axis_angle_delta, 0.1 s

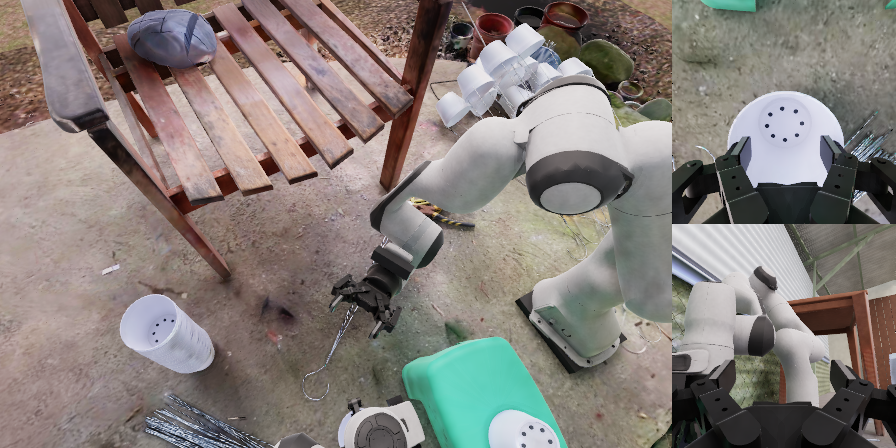R 163 46 242, -41 77 50, 88 47 -1, 85. L -26 114 89, 0 0 -100, -99 13 0, 62. Camera 18 156 969, 42 -22 -88, -45 -89 0

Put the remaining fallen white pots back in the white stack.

right position: 0.0 0.0 0.0; rotation: 0.30 0.63 -0.71 0.1; gripper: 8.5
left gripper: 7.9
